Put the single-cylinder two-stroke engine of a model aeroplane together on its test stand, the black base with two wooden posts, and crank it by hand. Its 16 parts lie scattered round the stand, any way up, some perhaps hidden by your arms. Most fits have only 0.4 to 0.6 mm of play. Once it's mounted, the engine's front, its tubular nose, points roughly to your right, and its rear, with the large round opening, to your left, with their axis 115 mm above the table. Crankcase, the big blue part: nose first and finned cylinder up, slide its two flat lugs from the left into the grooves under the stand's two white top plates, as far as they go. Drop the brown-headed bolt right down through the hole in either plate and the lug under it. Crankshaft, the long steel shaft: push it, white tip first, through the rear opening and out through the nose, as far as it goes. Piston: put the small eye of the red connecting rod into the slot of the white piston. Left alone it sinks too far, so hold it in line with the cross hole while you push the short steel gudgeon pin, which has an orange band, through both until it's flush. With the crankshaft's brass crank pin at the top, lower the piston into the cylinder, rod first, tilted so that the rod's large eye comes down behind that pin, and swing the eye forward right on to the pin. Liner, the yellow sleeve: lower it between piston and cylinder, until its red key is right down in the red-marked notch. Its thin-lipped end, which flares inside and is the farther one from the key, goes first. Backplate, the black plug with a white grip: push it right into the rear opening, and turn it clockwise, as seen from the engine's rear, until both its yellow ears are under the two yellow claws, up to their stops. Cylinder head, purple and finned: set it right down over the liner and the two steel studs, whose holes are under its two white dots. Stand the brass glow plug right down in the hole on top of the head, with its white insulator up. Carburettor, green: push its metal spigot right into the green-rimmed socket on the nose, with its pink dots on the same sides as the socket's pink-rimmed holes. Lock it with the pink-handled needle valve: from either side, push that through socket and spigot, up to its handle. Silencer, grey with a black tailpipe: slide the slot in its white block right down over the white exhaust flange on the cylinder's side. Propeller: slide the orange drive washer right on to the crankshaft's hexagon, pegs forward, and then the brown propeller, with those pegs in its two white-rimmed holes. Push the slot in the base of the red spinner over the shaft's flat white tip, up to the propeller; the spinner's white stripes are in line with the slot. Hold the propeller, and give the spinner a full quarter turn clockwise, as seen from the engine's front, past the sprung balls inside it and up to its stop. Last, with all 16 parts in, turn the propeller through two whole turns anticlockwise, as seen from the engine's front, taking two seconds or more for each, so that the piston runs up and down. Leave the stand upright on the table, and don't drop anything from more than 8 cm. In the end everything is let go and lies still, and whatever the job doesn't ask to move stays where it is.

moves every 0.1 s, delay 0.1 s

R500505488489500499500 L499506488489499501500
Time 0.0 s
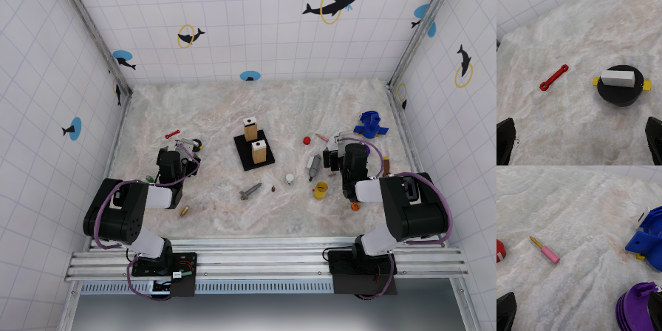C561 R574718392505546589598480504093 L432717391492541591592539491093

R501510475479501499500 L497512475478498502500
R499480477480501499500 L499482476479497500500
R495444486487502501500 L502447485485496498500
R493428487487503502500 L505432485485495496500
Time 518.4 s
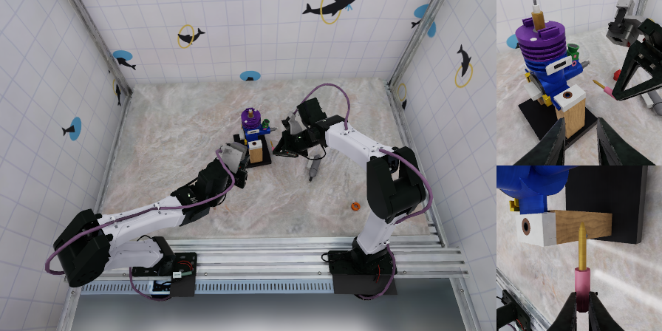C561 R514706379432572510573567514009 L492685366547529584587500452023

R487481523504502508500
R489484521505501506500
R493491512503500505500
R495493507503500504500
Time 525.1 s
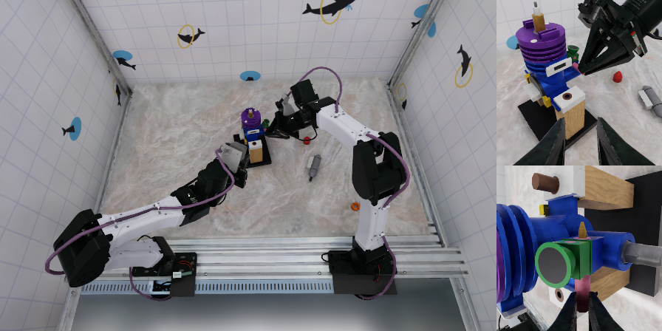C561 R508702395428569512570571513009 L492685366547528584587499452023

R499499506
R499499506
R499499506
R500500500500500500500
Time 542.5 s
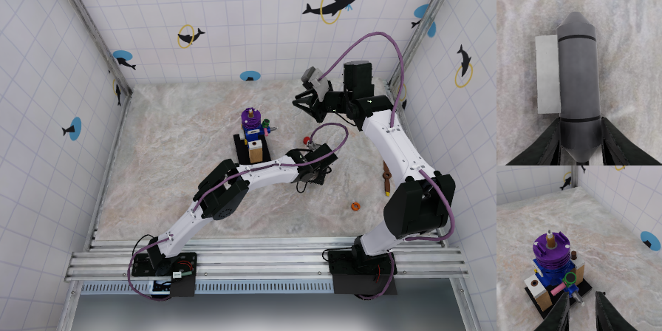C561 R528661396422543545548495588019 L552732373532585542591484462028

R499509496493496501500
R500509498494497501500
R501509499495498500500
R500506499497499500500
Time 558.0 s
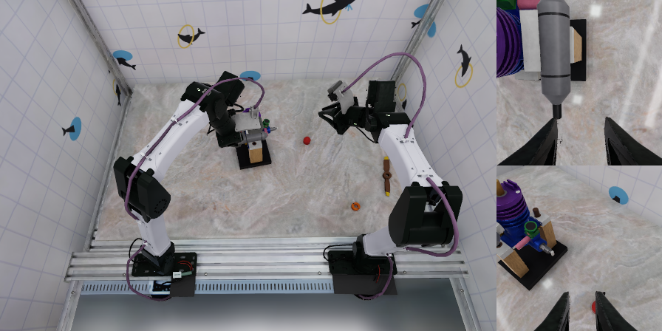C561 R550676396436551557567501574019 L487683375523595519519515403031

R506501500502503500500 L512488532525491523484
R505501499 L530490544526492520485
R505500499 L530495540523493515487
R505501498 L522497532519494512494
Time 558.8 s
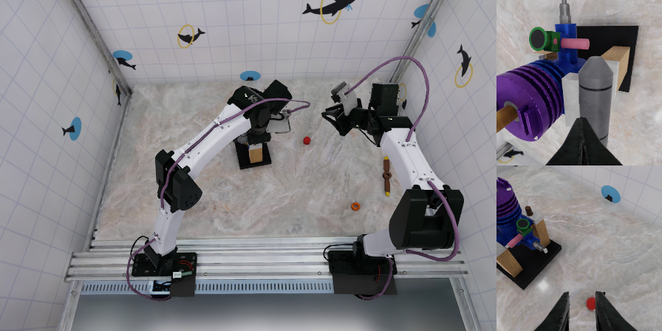C561 R552676396438550560569499572019 L500685386496590544515544412000

L497503515508497502500
L494507513506498503500
L494504512506498503500
L494495512507498502500
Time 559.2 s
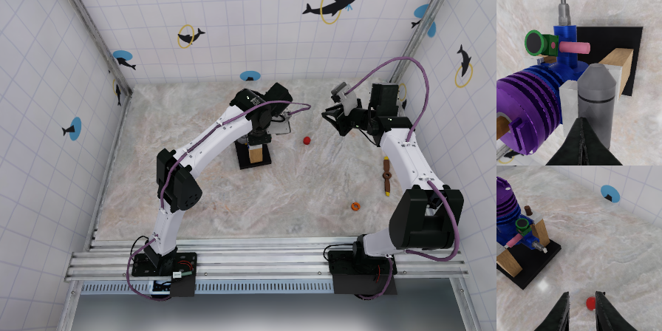C561 R552676396438550560569500572019 L501689387495589545515545412000

L494492511507498502500
L494492510506498502500
L493492510506498502500
L493492510506498502500
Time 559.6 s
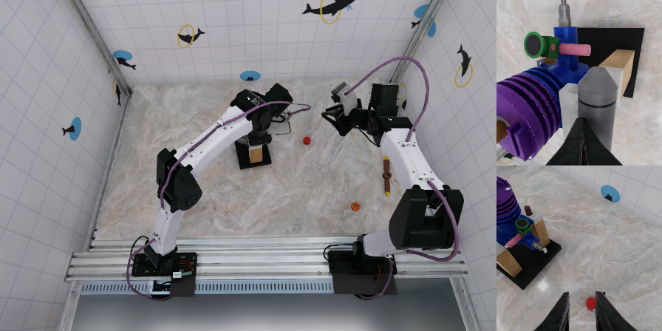C561 R552676396438550560569500572019 L501689387495589545515546412000

L494493509506498502500
L496494507504499501500
L498495503
L499496501
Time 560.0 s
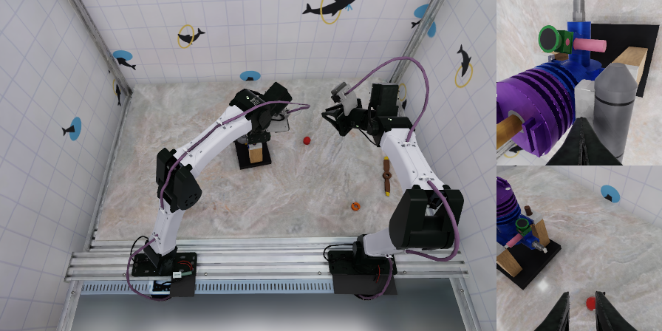C561 R552676396438550560569500572019 L499688390493587549516549415000

L500497500
L500497499
L500497499
L500497499
L500497499
L500497499
L500497499
L500498499
L500498499
L500498499
L500498499
L500498499
L500498499
hold
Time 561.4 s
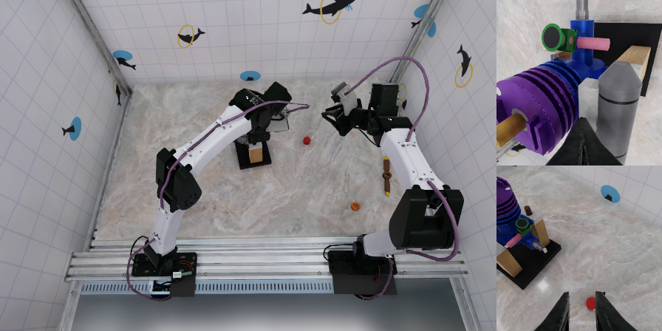C561 R552676396438550560569500572019 L499688390492587550516550415000

hold
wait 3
L501503500
L502504501
L502505501
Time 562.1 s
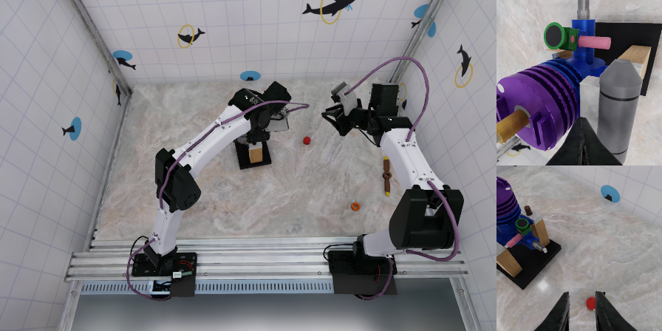C561 R552676396438550560569500572019 L499687390492586550516550415000

L502507501
L501508501
L501507501
L501504501
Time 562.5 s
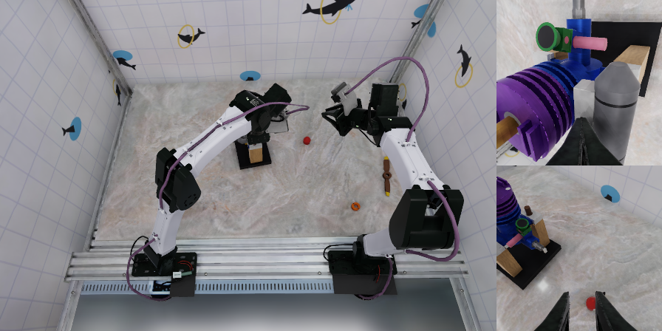C561 R552676396438550560569500572019 L499690390492587549515550415000

L501504501
L501504501
L501504501
L501504501
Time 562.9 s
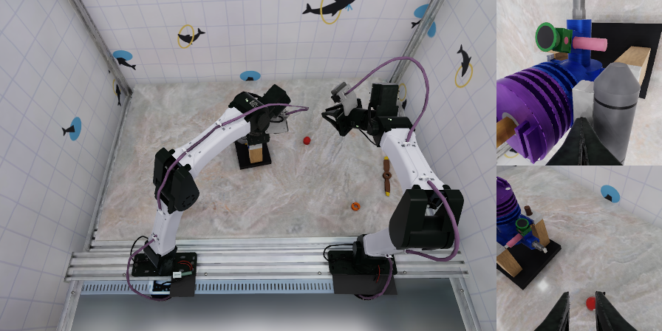C561 R552676396438550560569500572019 L499690390493586550516551415000

L501504501
L501504500
L501504500
L501504500
L501504500
L501504500
L500504500
L500504500
L500503500
L500503500
L500504500
L500504500
L500504500
L500504500
L500505500
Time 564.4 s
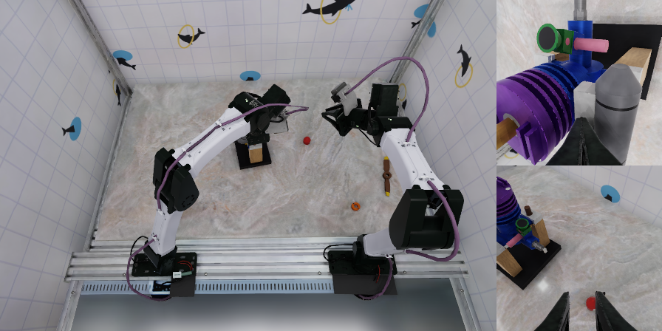C561 R552676396438550560569500572019 L499690390493586550516551415000

L500505500
L500505500
L500506500
L500506500
L500506500
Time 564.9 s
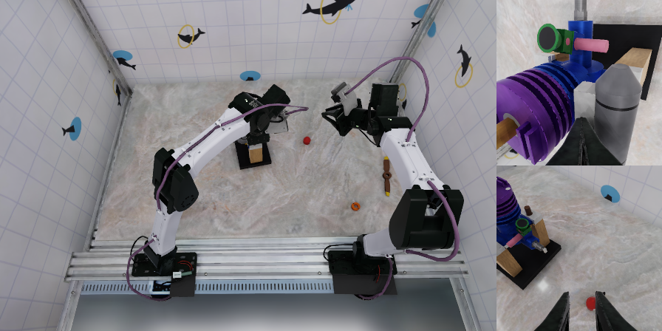C561 R552676396438550560569500572019 L499690390493586551516551416000

L500506500
L500506500
L500507500
L500507500
L500507500
L500507500
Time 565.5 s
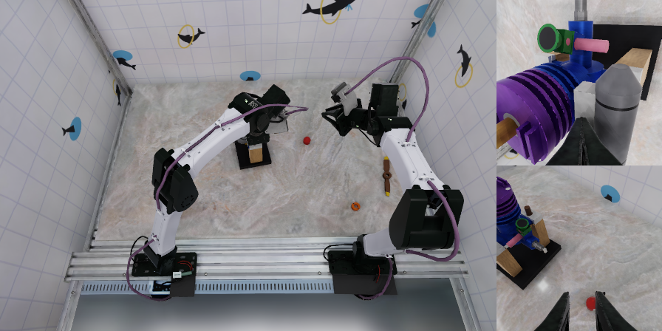C561 R552676396438550560569500572019 L499690390493586551516551416000

L500507500
L500507500
L500500500500500500500
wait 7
R505515495495502494500 L496492489497500503500
R509529490491504489500 L491484479495499505500
R513548481486504482500 L493471474495499505500
R516561473482504477500 L497460473497499503500
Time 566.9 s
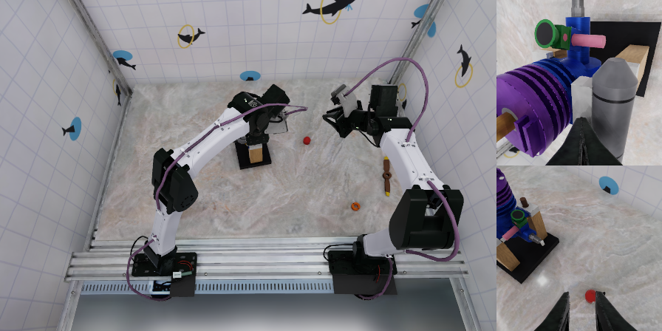C561 R554680395442556559571499570019 L498688389492587549516550415000

R519568463479501472508 L504459478500499500500
R521570455477499468508 L508466480501500499500
R526566447476496466508 L505484484
R530563441475494464500 L500495488498499503500
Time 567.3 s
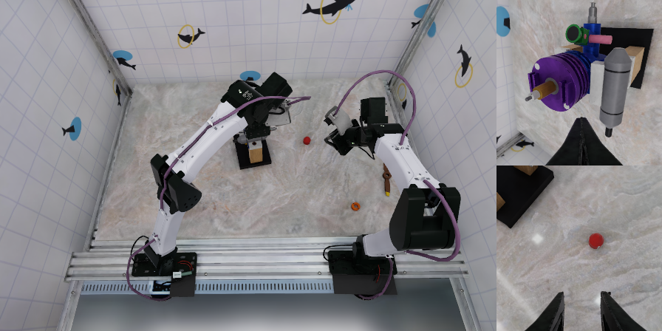C561 R558700385459579546571496570027 L500674385497585552518552416000

R535555434474490463506 L498502490497499504500
R538549430472487463505 L499502492498499503500
R540540427471484463507 L500500493
R541533426471482464505 L501498494
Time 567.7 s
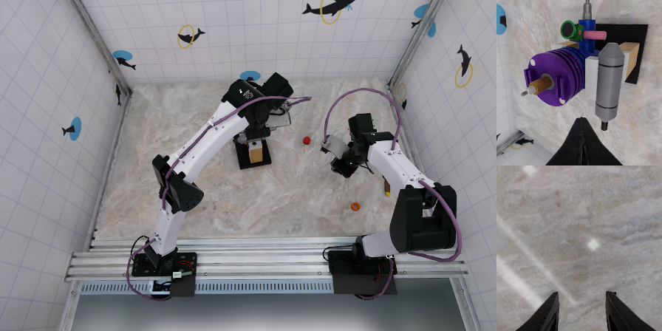C561 R567716367485596523563491577034 L499674384496586551517551415000

R539524431472482468505 L501498495
R537516437474482471500 L500499497
R531509451479485477500 L499500499
R524505460483488482500
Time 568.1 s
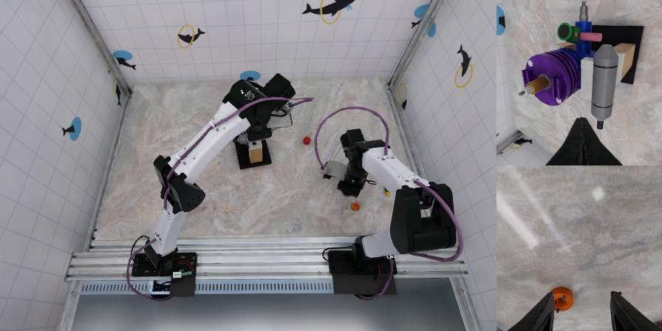C561 R575724350510599500548495588040 L500673382496587550517550415000

R517501472487492487500
R512499480491494491500
R509498484492496494500
R507499485493497495500
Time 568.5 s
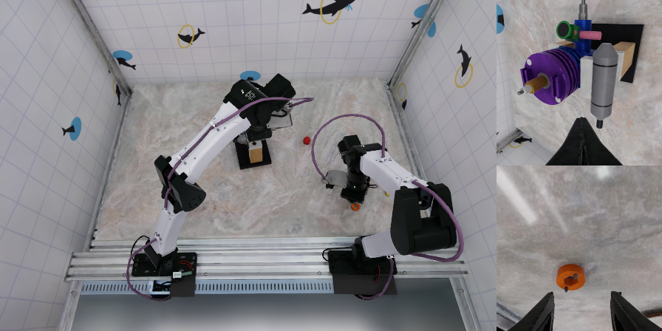C561 R579725345520598495541496591040 L500674382495587550517550415000

R506499486493497495500
R506499486493498496500
R505499487493498496500
R504499490495499498500
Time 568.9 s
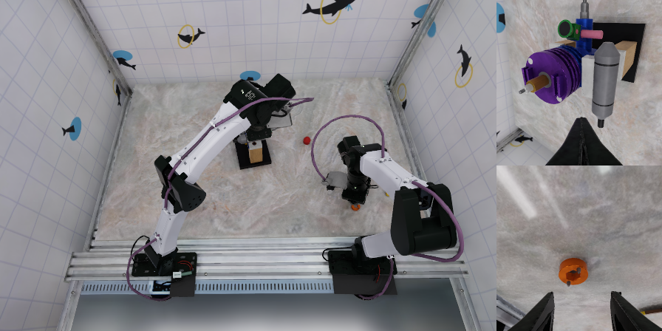C561 R580725343522597493540498592040 L500673383494586550517550415000

R502500494496499499500
R501501497
hold
hold
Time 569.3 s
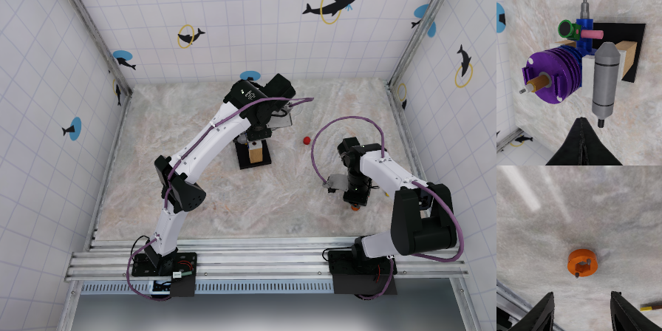C561 R581725341524597489539500592040 L500673383494586550517550415000

hold
R500504502501500500500
R501507503
R501508503
R501509506
R501510508503500500500
